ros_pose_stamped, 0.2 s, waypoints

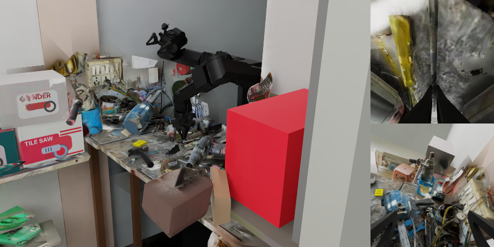R 344 -285 408, 94 3 -33, 14 -94 31, 100. L 384 69 13, -4 -2 -100, -46 89 0, 5. Camera 1367 1558 740, -52 -78 -34, -83 55 0
right_pose: {position: {x: 0.3441, y: -0.2854, z: 0.4083}, orientation: {x: 0.802, y: 0.152, z: 0.571, w: 0.087}}
right_gripper: {position: 0.0996}
left_pose: {position: {x: 0.3836, y: 0.0686, z: 0.0125}, orientation: {x: 0.239, y: -0.971, z: 0.006, w: 0.022}}
left_gripper: {position: 0.0053}

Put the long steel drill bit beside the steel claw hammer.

right_gripper: {position: 0.0994}
left_pose: {position: {x: 0.3847, y: 0.0686, z: 0.0205}, orientation: {x: 0.243, y: -0.970, z: 0.005, w: 0.026}}
left_gripper: {position: 0.0000}
